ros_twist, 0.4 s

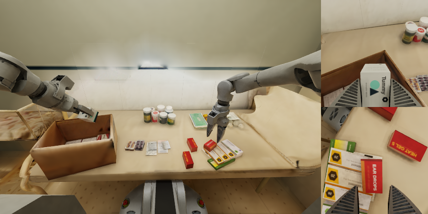R 329 -314 96, 1 0 -100, 81 58 1, 59. L 287 409 298, 66 -6 -75, -14 -99 -4, 56. Base. Camera -243 23 604, 89 0 -45, 0 -100 0

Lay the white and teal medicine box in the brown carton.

right_twist: {linear: {x: -0.002, y: 0.000, z: -0.014}, angular: {x: 0.00, y: 0.01, z: 0.00}}
right_gripper: {position: 0.057}
left_twist: {linear: {x: -0.010, y: 0.247, z: -0.071}, angular: {x: -0.11, y: 0.19, z: 0.74}}
left_gripper: {position: 0.054}
cmd_vel: {linear: {x: 0.000, y: 0.000}, angular: {z: 0.000}}
